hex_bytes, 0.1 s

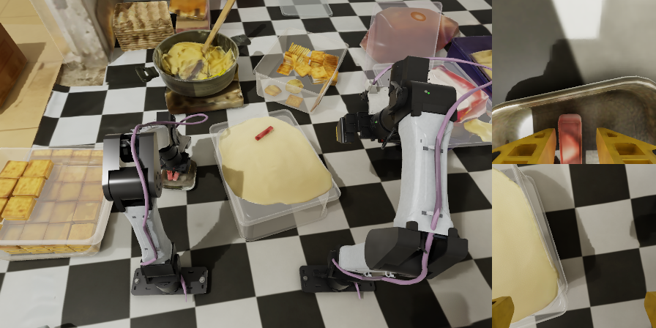R 302 535 452, -1 89 46, 100 -1 3, 94. L -216 823 533, 5 98 19, 98 0 -21, 28. Camera 842, 1 83 56, 100 -2 0

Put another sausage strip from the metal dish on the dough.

8008008008008008000008008008007F8803819C1E
